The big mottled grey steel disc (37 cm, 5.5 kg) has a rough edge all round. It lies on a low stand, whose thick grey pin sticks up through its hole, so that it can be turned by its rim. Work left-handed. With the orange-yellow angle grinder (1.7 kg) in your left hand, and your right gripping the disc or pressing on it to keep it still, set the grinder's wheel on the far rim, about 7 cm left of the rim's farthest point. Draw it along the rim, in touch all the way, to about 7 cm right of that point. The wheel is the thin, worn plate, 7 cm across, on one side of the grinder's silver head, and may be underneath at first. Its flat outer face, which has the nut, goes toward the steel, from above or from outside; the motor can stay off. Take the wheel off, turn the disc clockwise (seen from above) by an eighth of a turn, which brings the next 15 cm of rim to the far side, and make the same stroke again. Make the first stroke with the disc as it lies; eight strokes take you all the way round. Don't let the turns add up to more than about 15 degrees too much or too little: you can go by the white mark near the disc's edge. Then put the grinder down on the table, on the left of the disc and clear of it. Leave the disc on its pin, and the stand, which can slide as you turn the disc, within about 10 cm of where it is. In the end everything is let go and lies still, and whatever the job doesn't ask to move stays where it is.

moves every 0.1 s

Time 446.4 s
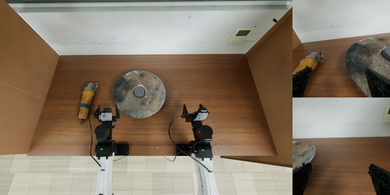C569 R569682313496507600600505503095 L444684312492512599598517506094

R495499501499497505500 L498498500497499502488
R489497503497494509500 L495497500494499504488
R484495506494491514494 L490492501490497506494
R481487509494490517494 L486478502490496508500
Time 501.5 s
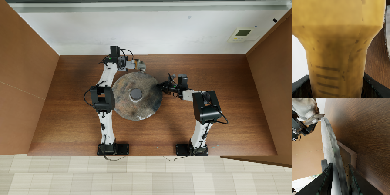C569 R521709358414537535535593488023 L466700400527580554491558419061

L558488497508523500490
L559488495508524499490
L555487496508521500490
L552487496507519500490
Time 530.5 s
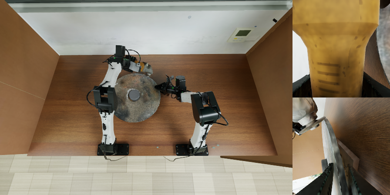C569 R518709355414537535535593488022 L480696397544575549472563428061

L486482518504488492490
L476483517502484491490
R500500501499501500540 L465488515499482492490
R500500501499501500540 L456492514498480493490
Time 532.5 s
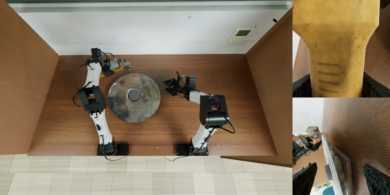C569 R534707358421542545534591475077 L436704390522588541536532413061

R496490492508492501500 L476512483490485496490
R497490494508493501500 L481511486491488497490
R498492496507494500500 L485510485492490497490
R499495498505496500500 L488509488493492498490
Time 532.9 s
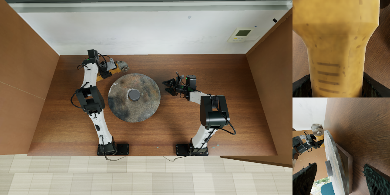C569 R533705356418538542534592482077 L431705386520591537546525415061

R499497499503498500500 L490509489494493497490
L490510488493494498490
L489510489494494498490
L489509489494494498490
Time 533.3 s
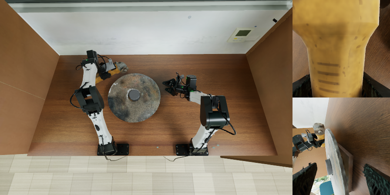C569 R533704356417537541534593484077 L429706384520592534549520415061

L489510489494494498490
L490510489494494498490
L492509491495495499490
L494509493496496499490
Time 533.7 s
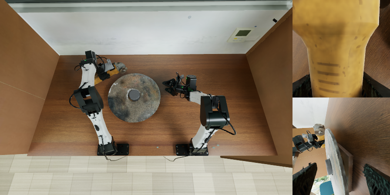C569 R533704356417538541534593484077 L428706383520593532552518416061

L495509494496497499490
L496508494496497499490
L496508494496497499490
L496508495497497499490
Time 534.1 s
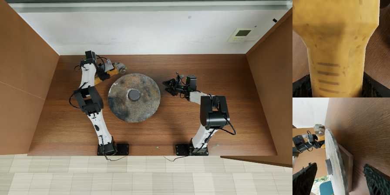C569 R533704356417537542534593484077 L428707382520593531553517417061

L496508496498498499490
L496507496
L498507496
L500507497
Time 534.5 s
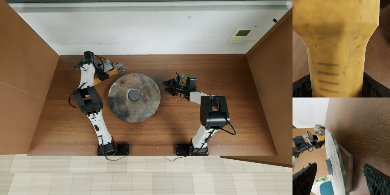C569 R533704356417537542534593484077 L426707382519593531554517418061

L503507497
L503507497
L503507497
L503507497
L504507496
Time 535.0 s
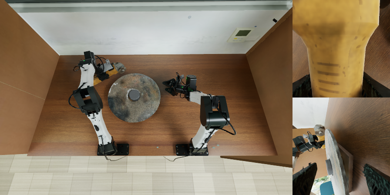C569 R533704356417538542534593484077 L426707382519593532554517418061

L503506497
L503505497
L502502499
L502502499
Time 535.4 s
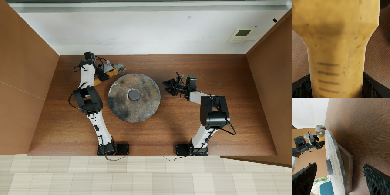C569 R533704356417538542534593484077 L426708381519593530554515418061

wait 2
L492496500499497500490
L483491500498495500490
L472486496498488500490
L458480498501482501490
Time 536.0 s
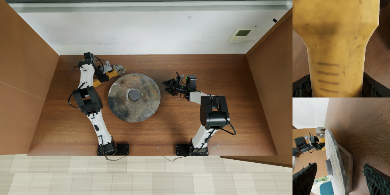C569 R533704356417538542534593484077 L425708378520594526558509419061

L452480496502477502490
L453480490502474503490
L459481484502473504490
L468480477502473504490
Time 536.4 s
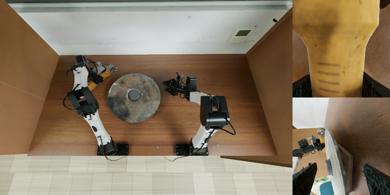C569 R533704356417538542534593484077 L412712374514595528576508436061

L474475470501474503490
L474468472504474504490
L471465474506474505490
L469465473506473506490
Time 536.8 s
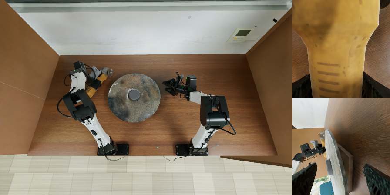C569 R533704356417538542534593484077 L408712365508596528589505455061

L469471469505472506490
L470478467503472506490
L474493467502475506490
L476502471502479507490
